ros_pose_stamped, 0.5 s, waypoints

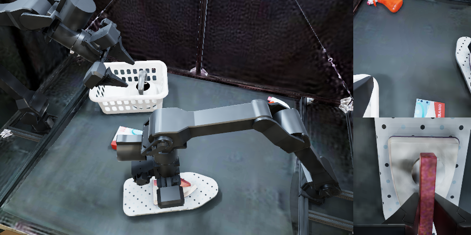R -122 -50 100, 0 -1 -100, 92 38 0, 8. L 63 116 295, 14 -74 -66, -98 -19 0, 86. Camera -405 -153 745, 61 17 -78, 27 -96 0
right_pose: {position: {x: -0.1221, y: -0.0499, z: 0.0999}, orientation: {x: 0.555, y: 0.832, z: -0.006, w: 0.005}}
right_gripper: {position: 0.0081}
left_pose: {position: {x: 0.0626, y: 0.1160, z: 0.2945}, orientation: {x: 0.701, y: -0.581, z: 0.319, w: 0.264}}
left_gripper: {position: 0.0858}

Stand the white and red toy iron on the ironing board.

right_pose: {position: {x: -0.1219, y: -0.0493, z: 0.0933}, orientation: {x: 0.553, y: 0.833, z: -0.006, w: -0.003}}
right_gripper: {position: 0.0000}
left_pose: {position: {x: 0.0626, y: 0.1160, z: 0.2946}, orientation: {x: 0.700, y: -0.581, z: 0.320, w: 0.265}}
